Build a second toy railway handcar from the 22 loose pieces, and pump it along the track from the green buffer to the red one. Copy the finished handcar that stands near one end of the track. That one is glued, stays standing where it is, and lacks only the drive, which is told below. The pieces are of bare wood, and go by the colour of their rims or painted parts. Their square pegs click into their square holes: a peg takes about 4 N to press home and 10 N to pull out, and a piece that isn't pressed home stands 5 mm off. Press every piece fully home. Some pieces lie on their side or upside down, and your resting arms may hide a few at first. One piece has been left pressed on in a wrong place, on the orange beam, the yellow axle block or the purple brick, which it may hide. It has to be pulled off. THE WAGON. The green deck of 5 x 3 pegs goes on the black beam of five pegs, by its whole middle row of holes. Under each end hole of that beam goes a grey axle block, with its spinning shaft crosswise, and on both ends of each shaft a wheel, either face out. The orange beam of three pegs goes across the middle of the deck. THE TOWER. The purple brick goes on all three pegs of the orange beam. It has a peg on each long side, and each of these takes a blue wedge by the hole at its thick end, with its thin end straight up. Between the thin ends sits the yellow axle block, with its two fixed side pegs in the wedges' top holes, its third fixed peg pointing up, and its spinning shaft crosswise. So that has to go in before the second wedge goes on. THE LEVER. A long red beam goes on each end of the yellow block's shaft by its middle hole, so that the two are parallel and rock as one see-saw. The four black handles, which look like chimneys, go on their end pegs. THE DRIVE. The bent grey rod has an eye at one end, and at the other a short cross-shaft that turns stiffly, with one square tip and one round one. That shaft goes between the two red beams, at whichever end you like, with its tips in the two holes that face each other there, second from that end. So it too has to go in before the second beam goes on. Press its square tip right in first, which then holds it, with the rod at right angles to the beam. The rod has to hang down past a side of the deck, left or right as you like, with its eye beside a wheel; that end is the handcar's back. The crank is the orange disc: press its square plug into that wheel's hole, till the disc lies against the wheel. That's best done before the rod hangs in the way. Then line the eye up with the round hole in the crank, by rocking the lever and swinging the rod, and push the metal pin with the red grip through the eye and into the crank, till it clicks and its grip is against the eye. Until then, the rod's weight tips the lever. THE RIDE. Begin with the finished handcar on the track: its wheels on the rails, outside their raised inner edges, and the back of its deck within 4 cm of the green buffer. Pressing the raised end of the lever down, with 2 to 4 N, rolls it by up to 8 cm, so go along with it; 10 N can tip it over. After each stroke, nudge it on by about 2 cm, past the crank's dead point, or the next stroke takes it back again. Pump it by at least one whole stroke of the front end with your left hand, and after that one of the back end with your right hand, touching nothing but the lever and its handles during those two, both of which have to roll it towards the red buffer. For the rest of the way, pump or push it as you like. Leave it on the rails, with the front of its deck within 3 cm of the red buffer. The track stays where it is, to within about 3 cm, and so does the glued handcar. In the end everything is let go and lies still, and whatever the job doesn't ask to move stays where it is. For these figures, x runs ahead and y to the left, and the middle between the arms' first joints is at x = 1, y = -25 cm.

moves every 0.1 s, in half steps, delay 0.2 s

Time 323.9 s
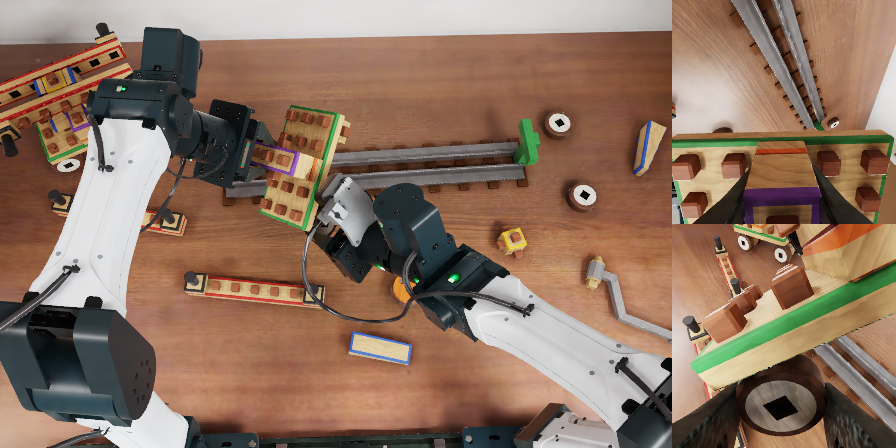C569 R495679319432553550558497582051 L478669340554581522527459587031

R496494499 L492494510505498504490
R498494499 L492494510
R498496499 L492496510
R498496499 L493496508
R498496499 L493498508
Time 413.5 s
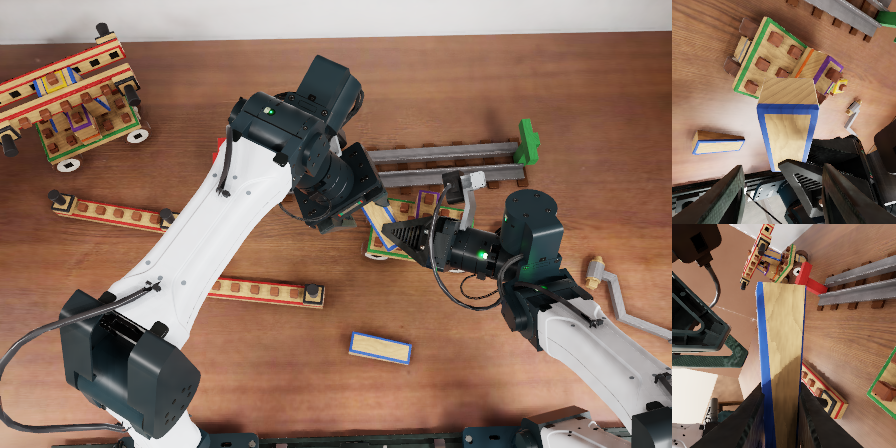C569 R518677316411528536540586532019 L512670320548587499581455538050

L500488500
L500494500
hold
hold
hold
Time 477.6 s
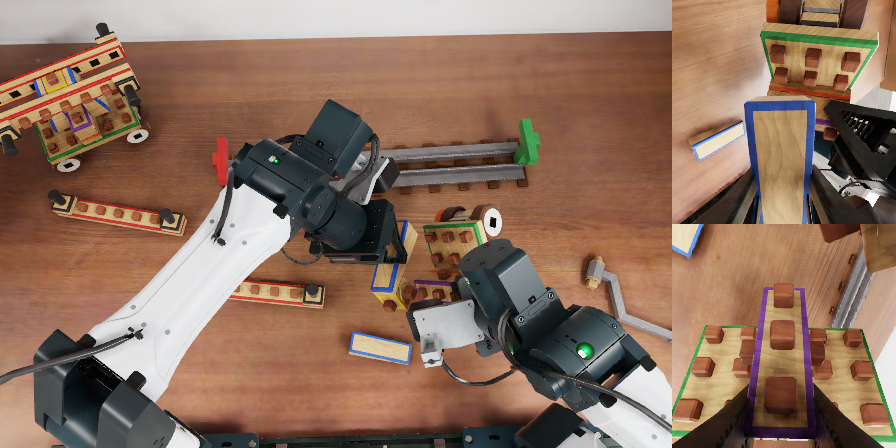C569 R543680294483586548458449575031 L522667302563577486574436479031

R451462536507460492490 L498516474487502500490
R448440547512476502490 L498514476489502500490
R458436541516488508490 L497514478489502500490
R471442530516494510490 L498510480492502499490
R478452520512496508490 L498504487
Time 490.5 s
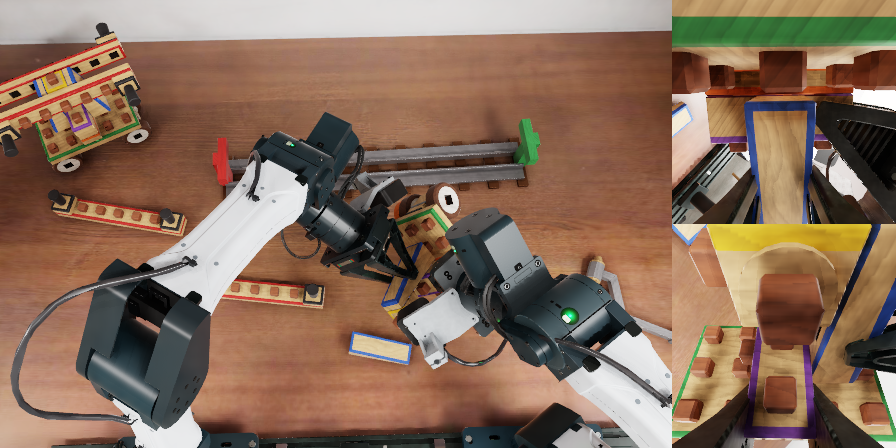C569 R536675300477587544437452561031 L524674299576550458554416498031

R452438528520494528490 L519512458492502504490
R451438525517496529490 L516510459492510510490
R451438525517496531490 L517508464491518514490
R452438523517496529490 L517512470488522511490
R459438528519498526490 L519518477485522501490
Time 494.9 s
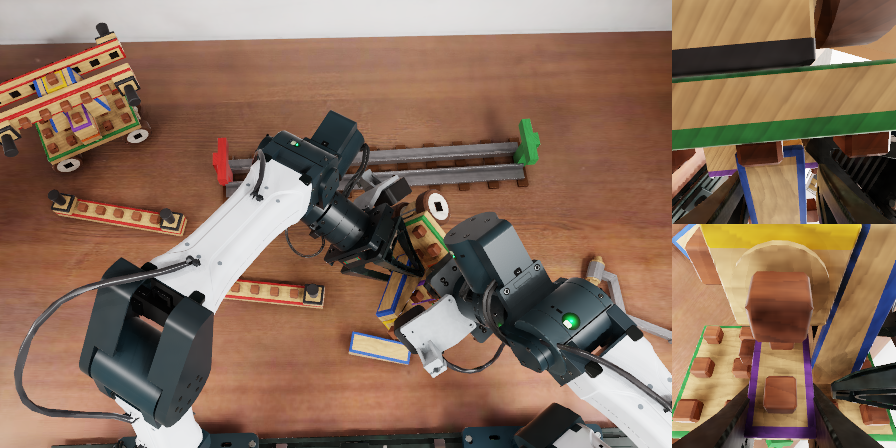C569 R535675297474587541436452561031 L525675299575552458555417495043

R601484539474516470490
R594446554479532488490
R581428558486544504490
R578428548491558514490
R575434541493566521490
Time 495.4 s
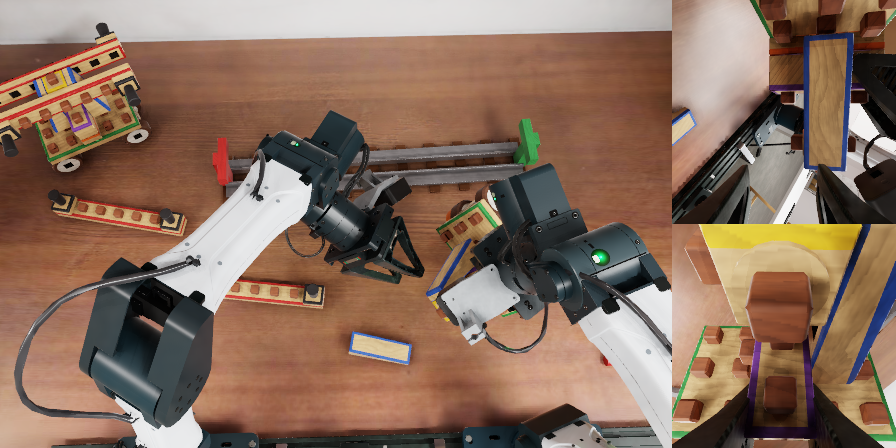C569 R555670303495596528444474579031 L525675299575552458555417495043

R565448525498574525490
R557458518504578525490
R535484504514578526490
R520504492521580524490
R514520479526576524490
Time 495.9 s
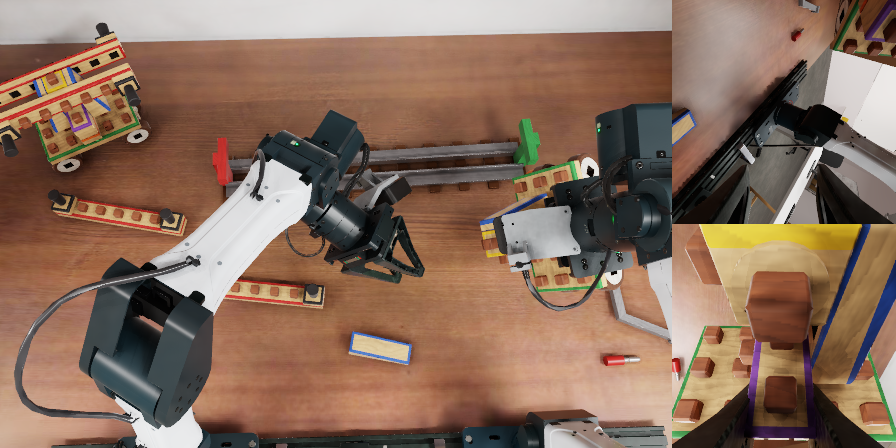C569 R569658309498594533489467594031 L525675300575552458555417495043

R518534466520576522490
R517534476508554513490
R513528486499534508490
R508522496495518502490 L480484510
R505520498496510501490 L459470522
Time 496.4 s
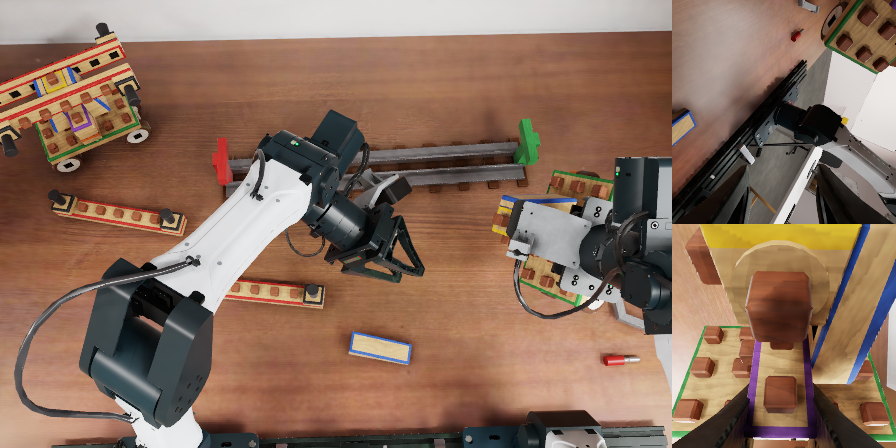C569 R571659306502587549527453584031 L525675300575552458555416495043

R505520498496508499490 L453432530522508486500
R503520497496504499490 L458408534541516472500
R503516497 L480380504566530464500
R503510499 L494362475580538458500
R503504499 L499426447554532498500
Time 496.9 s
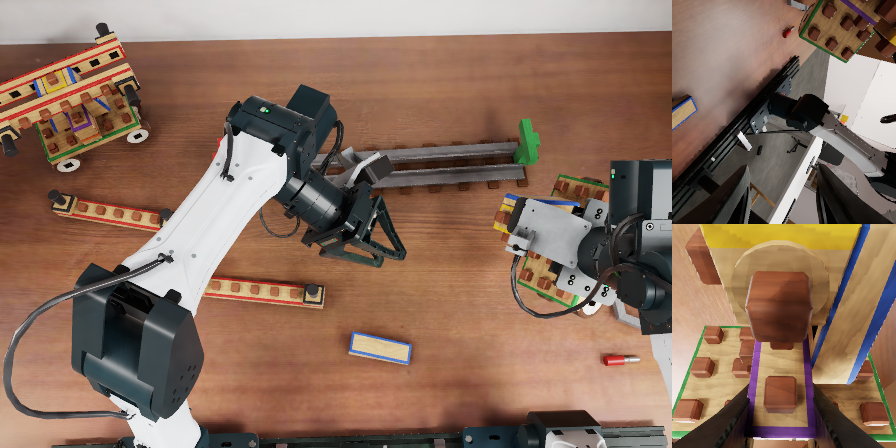C569 R571661306503588547531454583031 L517660303576551459550415485043

R501502498 L498492434523520538500
L498578425488504572500
L493630434466490592500
L492642414455492588500
L496642395450500578500
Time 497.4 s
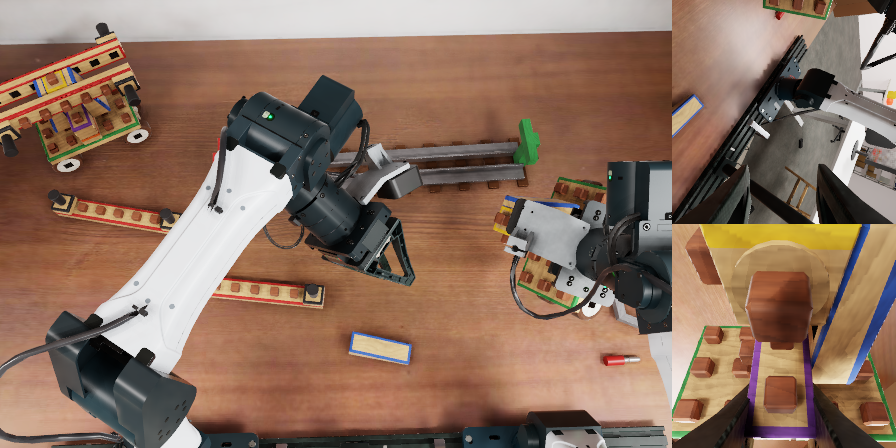C569 R571661306504588547531454583031 L519657290559568457559427465043

L500634379465526551500
L499622375480548527500
L492612408509568505500
L484608443531580490500
L479602486548588483500
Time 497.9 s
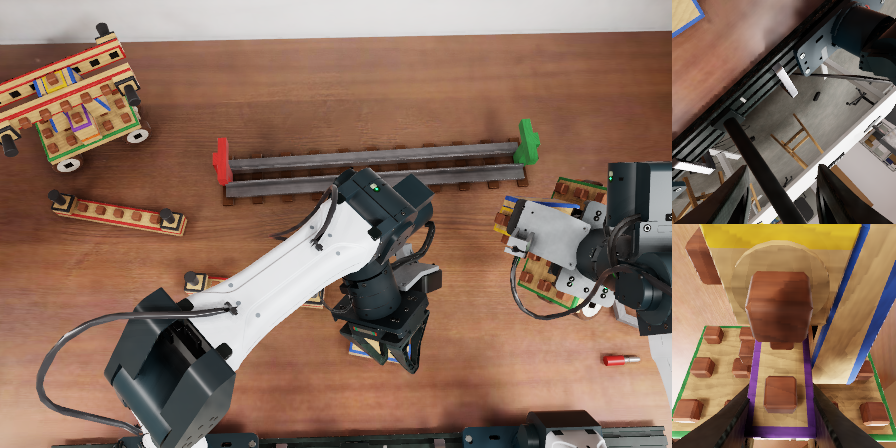C569 R571661306504588547531454583031 L521681267525573436572442462043

L473596510558590484500
L476588534566592487500
L475580548570592493500
L481566561572588495500
L483554568574584500500
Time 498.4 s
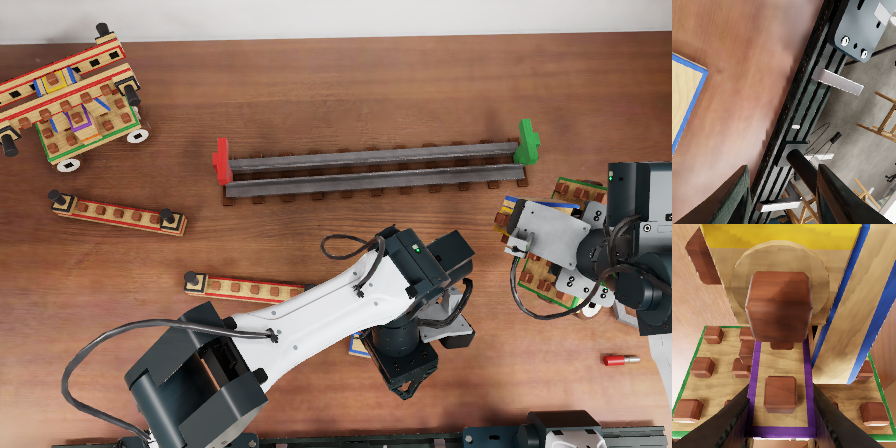C569 R571661306504588547531454583031 L523696268509591460529459414043

L484546564564572505500
L482540557556560509500
L478544539537540509500
L474552519521524512500
L473540505511514512500
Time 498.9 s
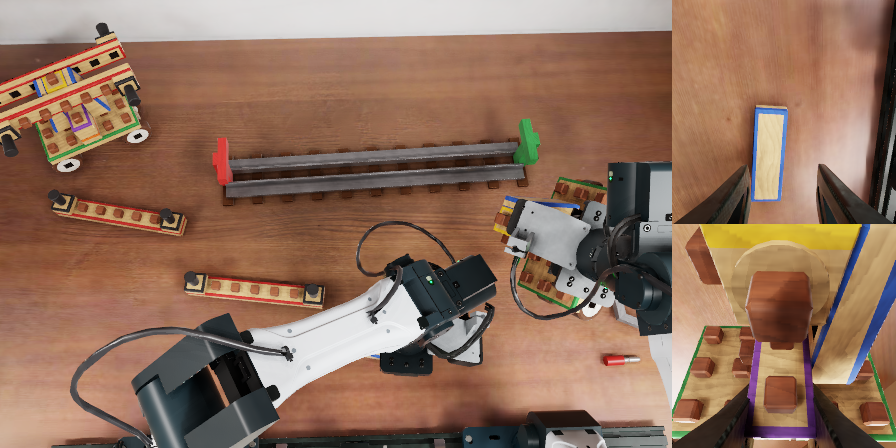C569 R571661306504588547531454583031 L525705280504600495489496401043

L477530498505508510500
L479526495501506509500
L479524493501504509500
L479524493501504509500
L479522493499504508500
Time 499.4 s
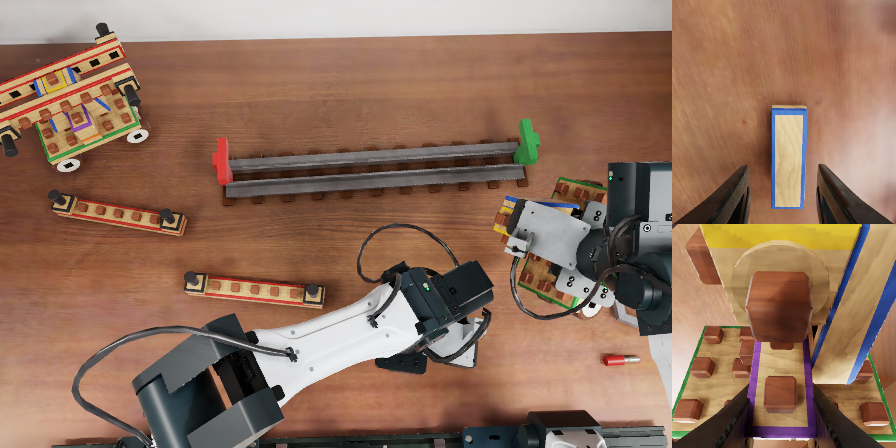C569 R571661306504588547531454583031 L524707281504600499485500401043

L483518494499504508500
L491510497
L494508498
L496504499
hold
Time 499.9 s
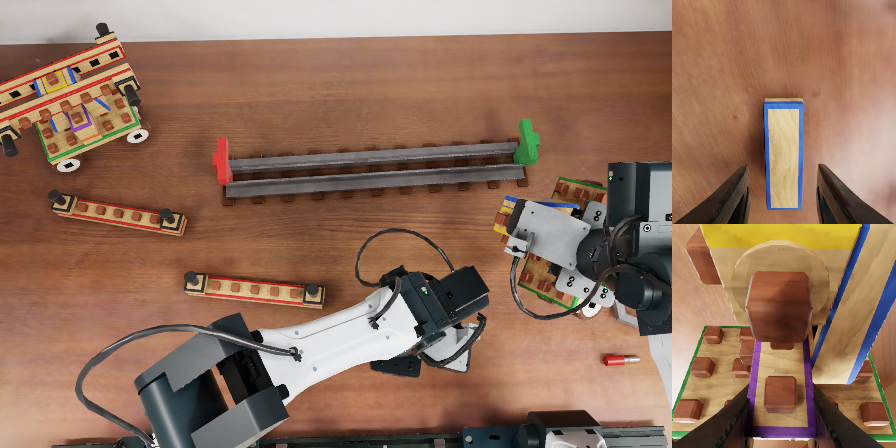C569 R571661306504588547531454583031 L522710280500600499483499402043

hold
hold
L500514500500500500524
L501528498500500500524
L501526498500500500512
L499526497
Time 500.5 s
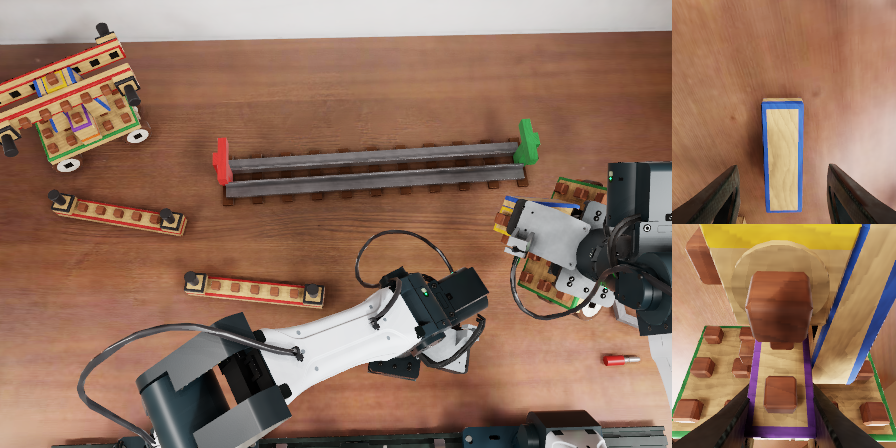C569 R571661306504588547531454583031 L522712280500600499482499402066

L502522501
L502522501
L500516500
L500514500
L502514501
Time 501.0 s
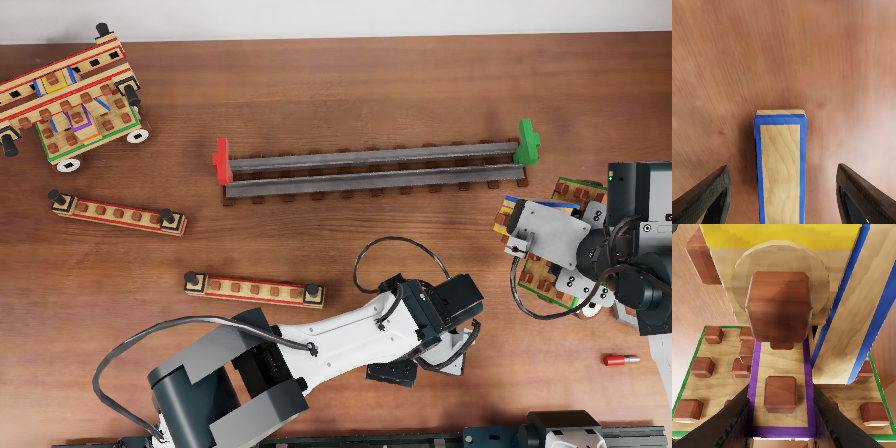C569 R571661306504588547531454583031 L521717280499600499482499402067

L502514501
L502514501
L502512501
L502508501
hold
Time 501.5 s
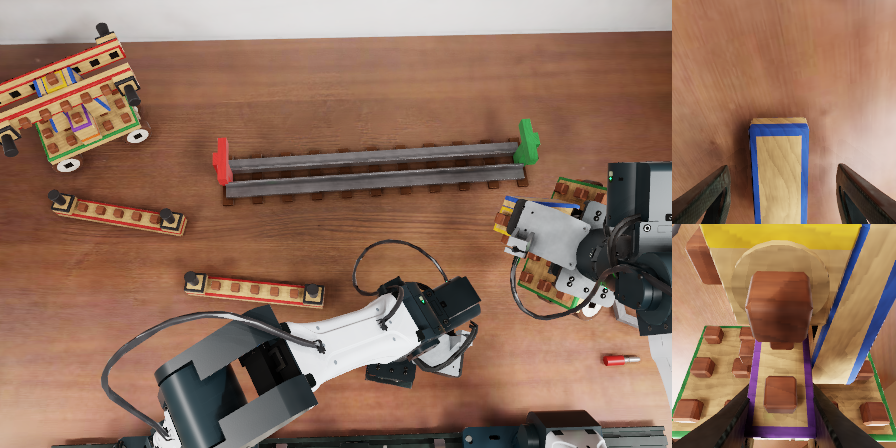C569 R571661306504588547531454583031 L522720280499600499482499402067

hold
hold
hold
hold
hold
hold
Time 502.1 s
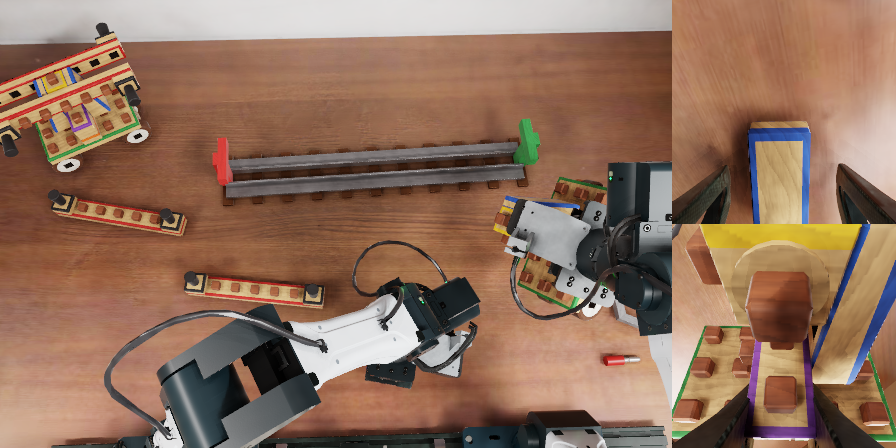C569 R571661306504588547531454583031 L522721280499600499482499402067

L500500500500500500460
L500500500500500500460
L500500500500500500460
L500500500500500500469
L500500500500500500470
L500500500500500500470
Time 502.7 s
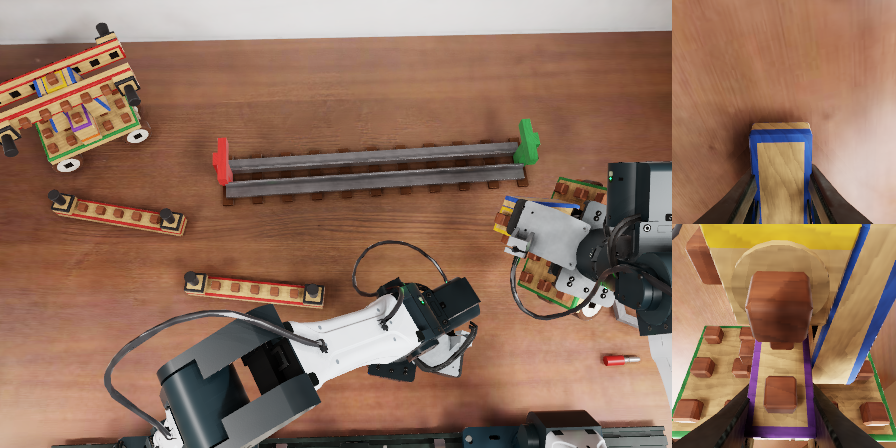C569 R571661306504588547531454583031 L522721280500600499482499402031

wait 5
R476500519493492508490 L500470500
R455500539488484517490 L500442500
R425500563479476529490 L508396490507488492490
R404492581481470538490 L528352486521478478490
R391492583480468544490 L539340509540450457490
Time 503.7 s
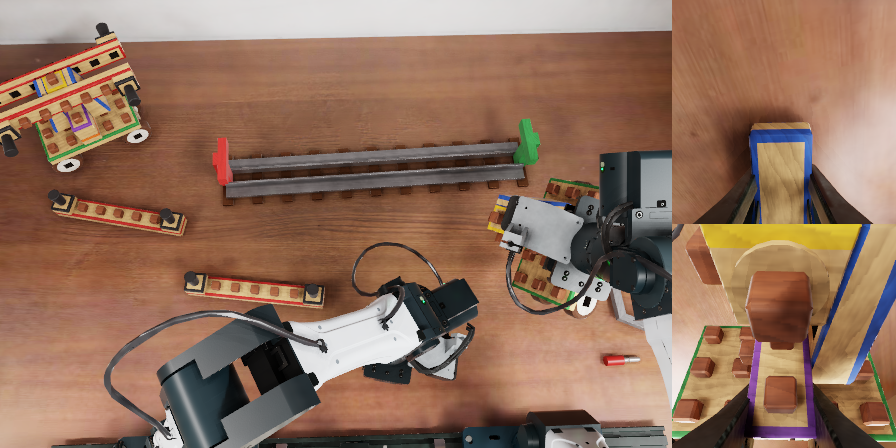C569 R568663310498592540530462588031 L517719277492600496482495402031

R384496578479466548490 L537354534553426444490
R379502572477468549490 L511378559552406442490
R376506569475468553490 L482396570545398444490
R375510562475470555490 L467398582540396440490
R372514557474472557490 L460388585538396433490
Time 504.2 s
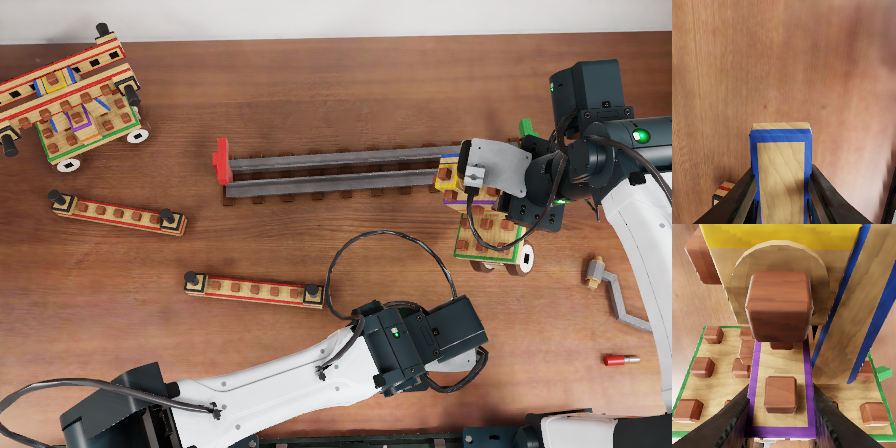C569 R549667326470593521520484597031 L524694281519594527522523405031

R370518550473474558490 L449384586536398428490
R367520547471474560490 L437382590535400425490
R367524536468476563490 L423386588531402422490
R366526532467478565490 L415388585531404418490
R380516503468482563490 L406398588529410417490
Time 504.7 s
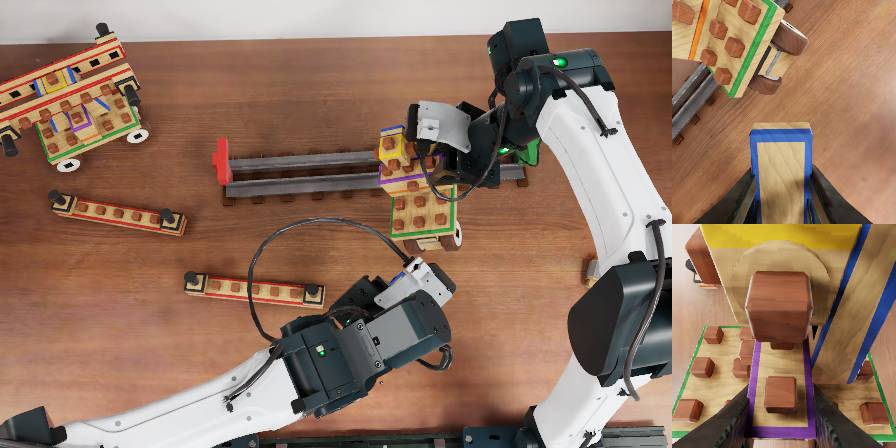C569 R529676338445584498507506600031 L518674297532571563578517440031

R395502478469486559490 L402410593528416419490
R426476457479492548490 L415446598518438441490
R450464449485496537490 L435476596511458462490
R472468454486498527490 L460498579505478480490
R478452471494500523490 L482512559499492491490
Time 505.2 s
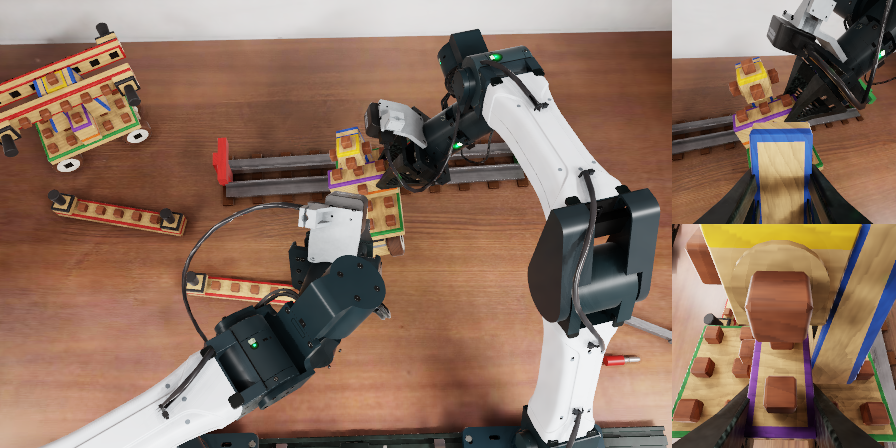C569 R515685336430569482496522597031 L504659317523544587597481484031

R477444486498502525490 L493510532
R477446486498502525490 L497500514
R478452484497502522490 L498488506
R480456485495500521490 L496486505
R481458489495500520490 L494486504
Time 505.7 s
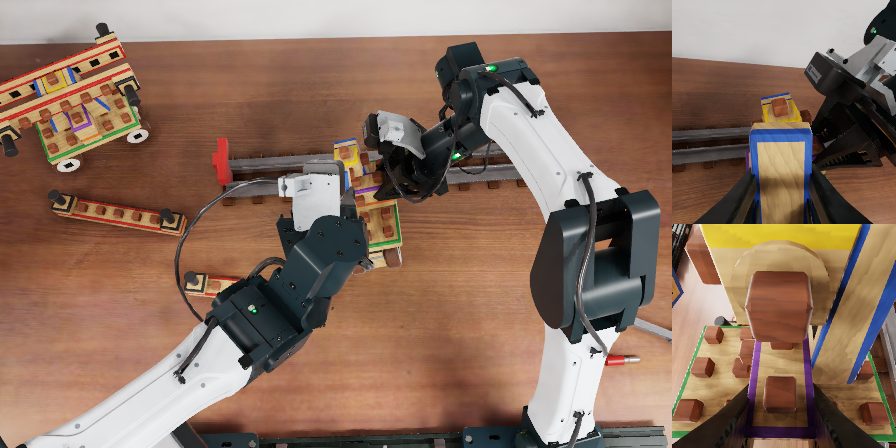C569 R515684334429568481495523597031 L502662324521545587597478488031

R481466493496500518490 L494486504
R485476495497500514490 L496486505
R488482498499500510490 L497486503
R494488498 L497486501
R498494499 L500488500
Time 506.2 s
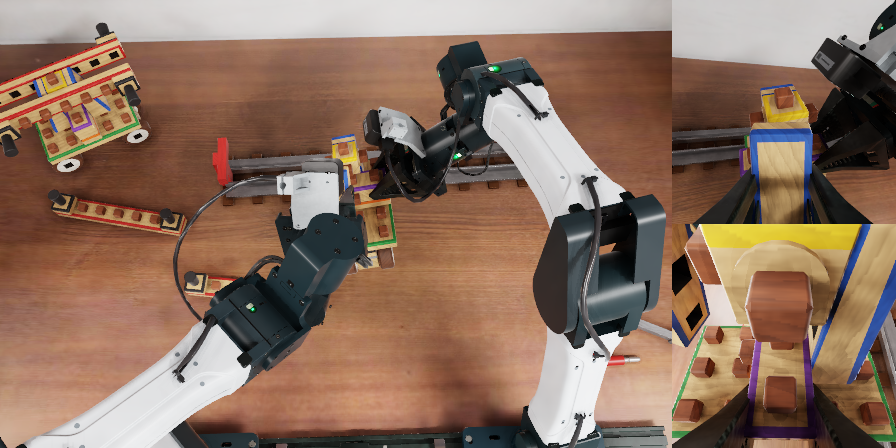C569 R513679333424562481494523597031 L502662324521545587597478488031

L500488500
L500488500
L500490500
L500492500
L502494501
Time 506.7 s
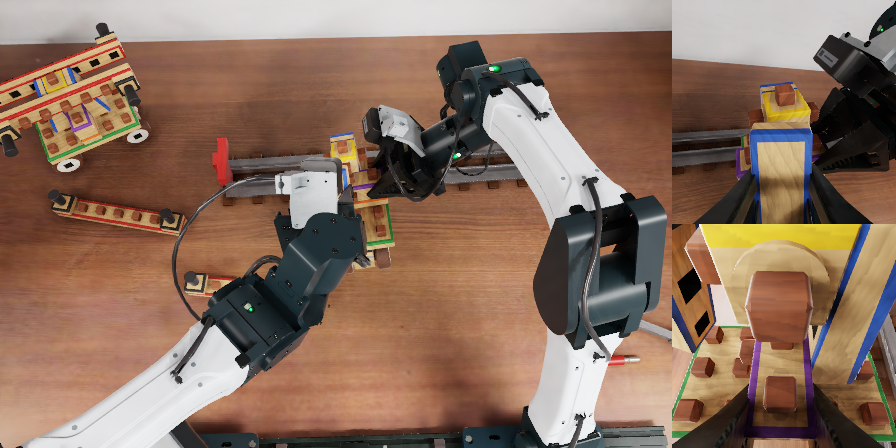C569 R512679333423560480494523597031 L501661324521544587597478488031

L502496501
hold
L502496501
L502496501
hold
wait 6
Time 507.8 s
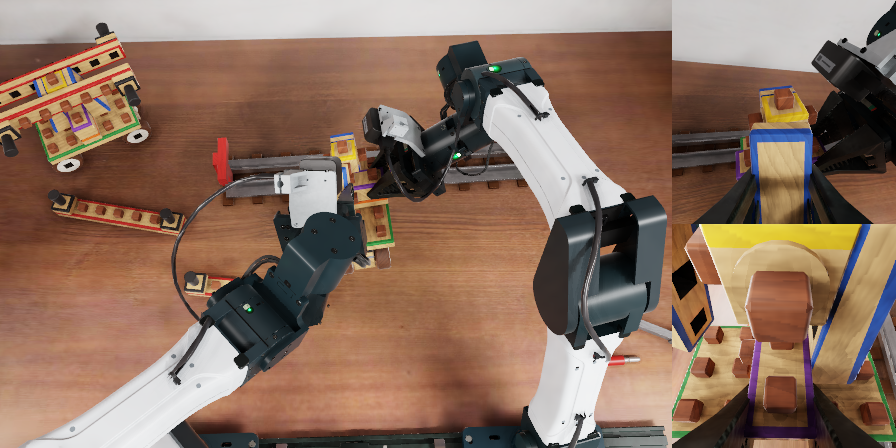C569 R512679333423561480494524597031 L501661324521543587597477488031

R500498500 L499504504
R500496500 L497508509
L497510509
L494516511
R499496502 L499522508
R499496502 L505526504496504505490
L509530503494504504490
L510532501494504504490
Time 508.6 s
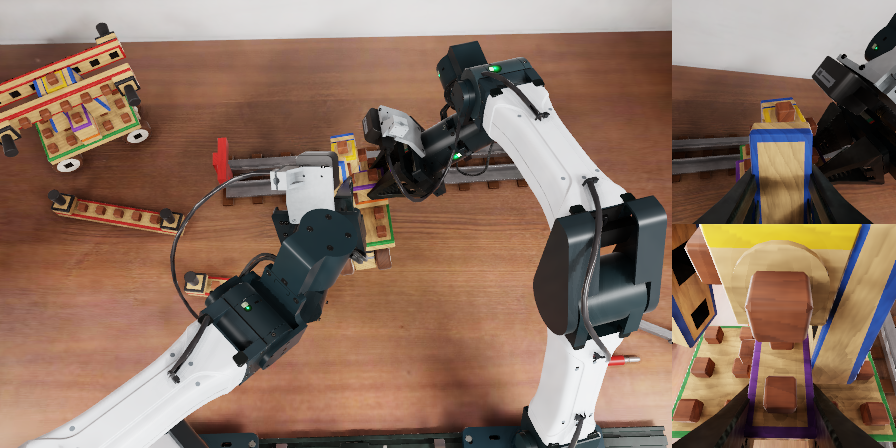C569 R512679333423561480494524597031 L501659326522541589596475488031

L513534500494502506490
L513534498494502504490
L509530499494502504490
L504526499
L503524499
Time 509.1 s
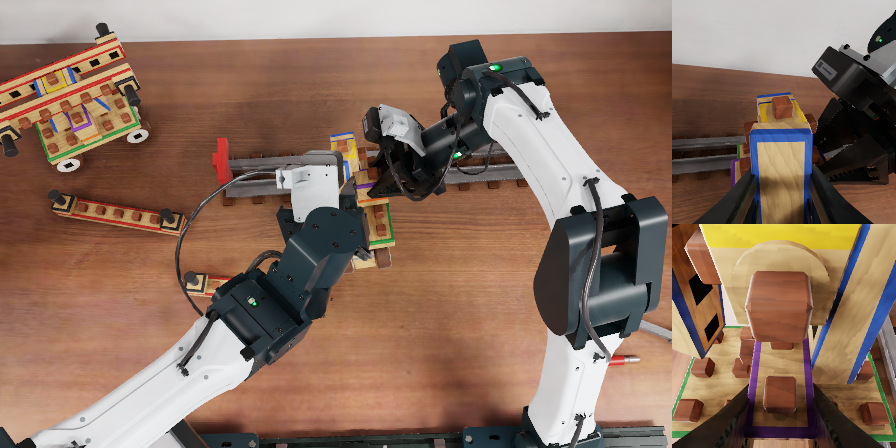C569 R512678333423561480494523597031 L502661327522542588596476488031

L503524497
L503524497
L503524499
L503522499
L501518496
L501512496
L499512496
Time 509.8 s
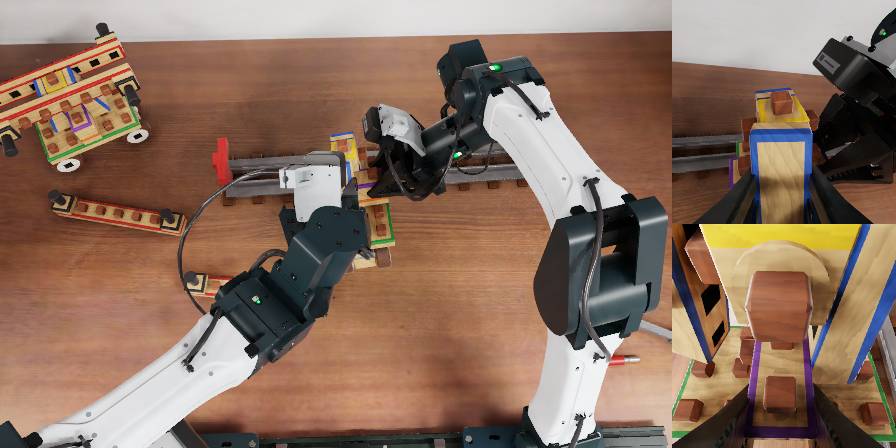C569 R512678333423561481494523597031 L503662327521543588597477488031

L499512497
L499512497
L499508497
L501504498
hold
hold
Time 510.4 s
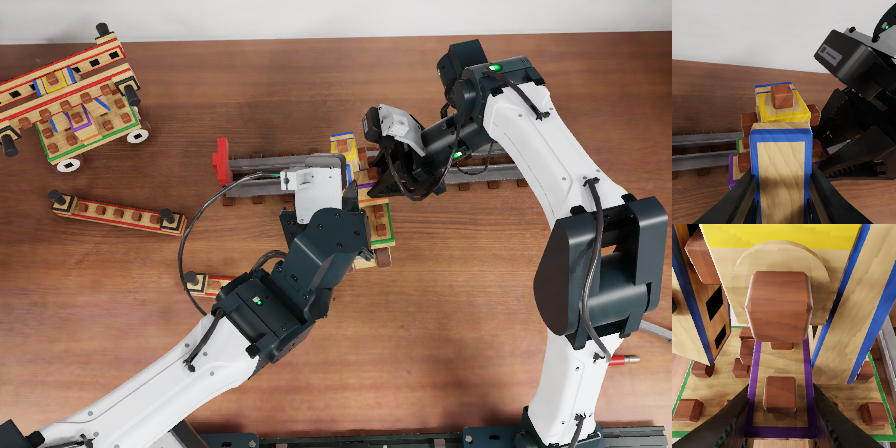C569 R512678333423561481494523597031 L503664327521544587597477488031

L503504499
L506506500
L508506501
L510506501
L509506503
L509506503
L510508501
R496496499 L512508502
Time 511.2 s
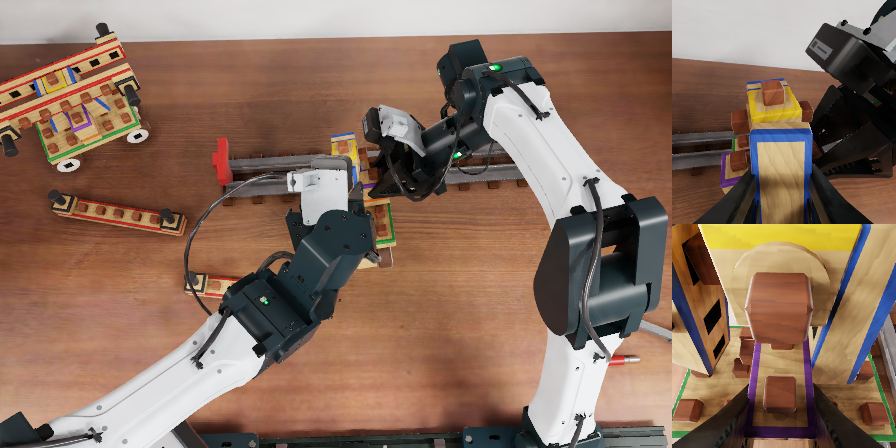C569 R513679333424562481494523597031 L505665327522543588597477488031

R496496499 L512506502
R496496499 L511506500
R496494499 L509504499
R496494499 L509504499
R496496499 L509504499
